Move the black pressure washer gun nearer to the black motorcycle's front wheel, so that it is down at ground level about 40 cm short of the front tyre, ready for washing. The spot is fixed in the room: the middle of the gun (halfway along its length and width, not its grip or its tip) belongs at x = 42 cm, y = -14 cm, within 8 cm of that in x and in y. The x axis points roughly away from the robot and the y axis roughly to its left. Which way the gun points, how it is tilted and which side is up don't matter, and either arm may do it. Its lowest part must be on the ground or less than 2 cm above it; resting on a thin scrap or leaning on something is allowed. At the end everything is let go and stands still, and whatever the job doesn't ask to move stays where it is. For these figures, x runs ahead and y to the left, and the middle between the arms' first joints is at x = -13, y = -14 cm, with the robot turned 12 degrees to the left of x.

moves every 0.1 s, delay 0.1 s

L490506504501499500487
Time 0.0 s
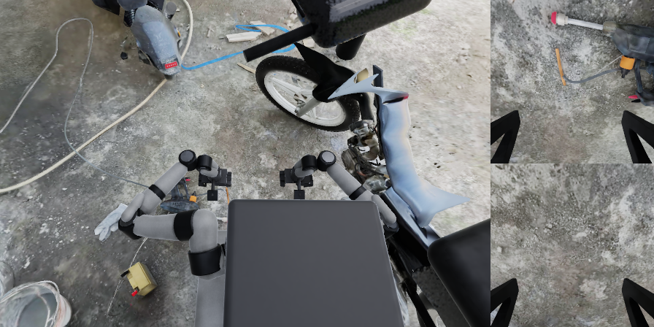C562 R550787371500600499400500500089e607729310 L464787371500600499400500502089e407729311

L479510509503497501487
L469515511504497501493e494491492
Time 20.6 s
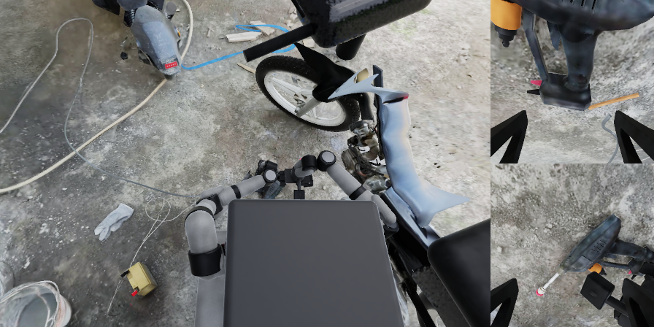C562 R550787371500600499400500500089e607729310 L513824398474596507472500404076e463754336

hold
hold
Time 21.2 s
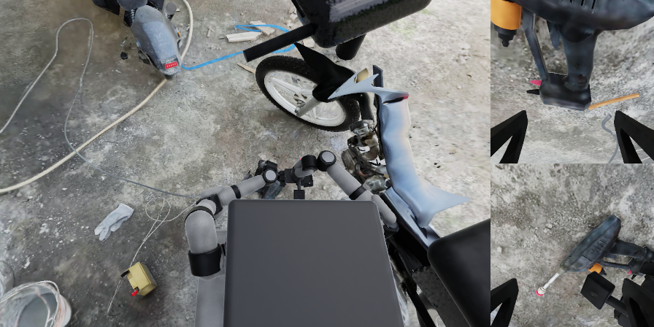C562 R550787371500600499400500500089e607729310 L512824398474596507472500404076e463754336

hold
hold
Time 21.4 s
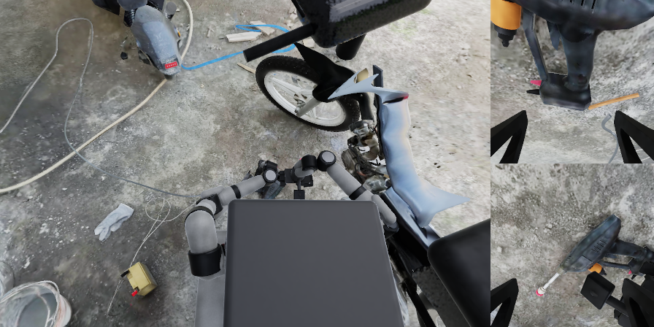C562 R550787371500600499400500500089e607729310 L512824398474596507472500404076e463754336

done
